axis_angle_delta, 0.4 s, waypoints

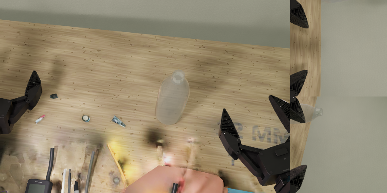R 471 -237 188, 95 28 -13, 28 -96 2, 92. L 594 237 95, 95 -14 -28, -14 -99 0, 92. Camera 157 1 866, 43 -6 -90, -2 -100 6

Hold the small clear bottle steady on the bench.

right position: 1.5 10.7 -7.4; rotation: -0.01 0.23 0.97 12.8
